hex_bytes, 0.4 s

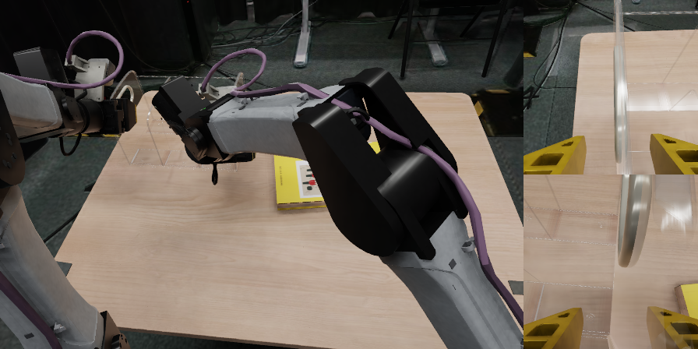R -94 484 518, 9 68 73, 100 -7 -6, 42. L -323 443 579, 12 59 80, 99 -2 -13, 42. Camera 554, -6 74 66, 100 8 0

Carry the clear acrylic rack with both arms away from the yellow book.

80A80B78F7F28027FE8D97DB80C7647E67DA7F98D7
